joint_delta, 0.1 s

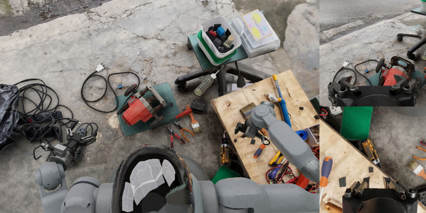R joints -27 8 -31 104 -31 37 -60, 298 -413 249, -8 5 -100, 45 89 1, 30. L joints 109 -80 -76 -137 -12 35 47, 303 331 408, 79 -23 -57, -29 -96 -2, 97. Camera 54 -8 1506, 30 1 -95, 2 -100 0

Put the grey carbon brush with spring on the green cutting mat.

R486495491489475510529499
